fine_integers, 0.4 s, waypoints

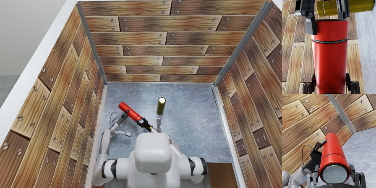R 404 69 147, 66 74 9, 65 -51 -57, 68. L 476 165 153, 72 -67 16, 17 -5 -98, 66. Camera -104 47 1302, 56 0 -83, -3 -100 -2
40399,6874,14681,-16255,-1956,-13455,6783,47610,16454,15323,-6193,15790,-17912,6565

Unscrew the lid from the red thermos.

40018,6309,14482,-16160,-8647,-18797,4244,47596,16415,15286,-6191,15792,-17922,4238
